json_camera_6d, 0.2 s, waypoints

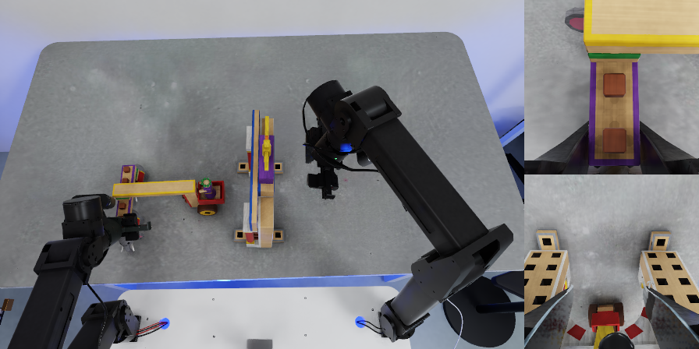R 101 -6 714, -26 39 88, -1 91 -41, 52. L -329 114 798, -1 -11 99, 100 -7 1, 31. Camera 847, 0 -41 -91
{"right": {"position": [0.101, -0.006, 0.714], "rotation": [0.967, 0.117, 0.228, -0.015, 0.913, -0.407], "gripper": 0.052}, "left": {"position": [-0.329, 0.114, 0.798], "rotation": [-0.073, -0.991, -0.112, 0.997, -0.074, 0.005], "gripper": 0.031}}

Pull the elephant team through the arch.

{"right": {"position": [0.101, -0.006, 0.714], "rotation": [0.967, 0.117, 0.228, -0.015, 0.914, -0.406], "gripper": 0.051}, "left": {"position": [-0.333, 0.114, 0.798], "rotation": [-0.072, -0.991, -0.113, 0.997, -0.075, 0.026], "gripper": 0.000}}
